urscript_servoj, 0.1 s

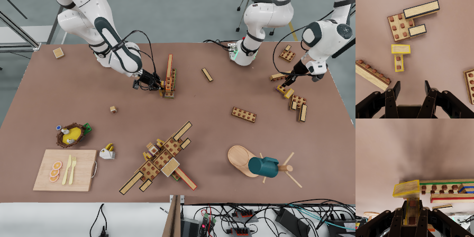R joints 25 13 26 -144 125 156 23, 282 -93 84, 6 71 -70, -100 8 0, 31. L joints -7 -29 44 -165 29 142 -42, 297 701 142, 4 -3 -100, 79 -61 5, 59. Camera 827 28 939, -34 -2 -94, 0 100 -2
servoj([0.4388, 0.2241, 0.4568, -2.5057, 2.1748, 2.7193, 0.4047]) # right
rq_move(165) # right
servoj([-0.1193, -0.5003, 0.7643, -2.8778, 0.5107, 2.4772, -0.7322]) # left
rq_move(86) # left

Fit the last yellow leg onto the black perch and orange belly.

rq_move(255) # right
servoj([-0.1223, -0.3526, 0.8510, -2.8236, 0.5232, 2.5729, -0.6936]) # left
